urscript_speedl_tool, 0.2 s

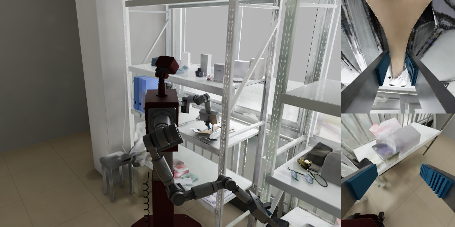R 501 931 1016, 74 67 0, 1 -2 -100, 74. L 313 796 1832, 19 95 26, -81 0 59, 28. Base. Head 50 46. Camera 825, 0 34 94, 100 0 0

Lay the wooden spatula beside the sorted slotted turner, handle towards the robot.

speedl(in_tool([0.000, 0.000, 0.000, 0.00, 0.00, 0.00]), a=5) # right
rq_move(0) # right
speedl(in_tool([0.058, -0.012, -0.042, 0.05, 0.12, 0.21]), a=5) # left
rq_move(255) # left
set_base([0.000, 0.000, 0.00])
set_head([0.00, 0.00])
